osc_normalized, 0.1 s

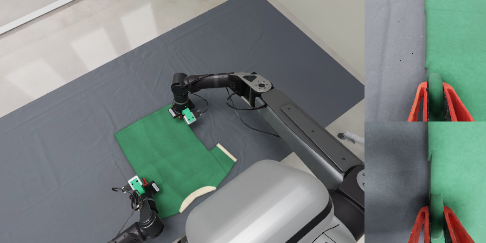R 503 -131 19, -17 9 -98, 5 100 8, 12. L 353 174 19, 65 -10 -75, -5 -99 9, 12. Camera 218 67 926, 27 -19 -94, -58 -82 0

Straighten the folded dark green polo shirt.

[0.001, 0.001, 0.010, 0.001, -0.004, 0.002, 1.00, 0.006, -0.008, 0.012, 0.000, 0.000, 0.000, 1.00]
